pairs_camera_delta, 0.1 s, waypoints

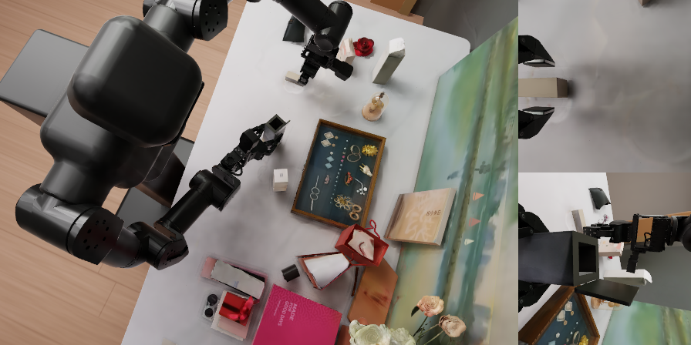R 52 -139 1168, 70 -56 44, 68 72 -15, 45. L 169 -360 1295, -16 19 97, -41 88 -24, 49. Camera 1198, 0 -26 -96

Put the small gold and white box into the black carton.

R: position x=+0 y=+0 z=+1 rotation rx=-0.4 ry=-0.1 rz=+0.1 grip=-45 | L: position x=-5 y=+5 z=+23 rotation rx=-0.1 ry=-0.1 rz=+0.2 grip=+1
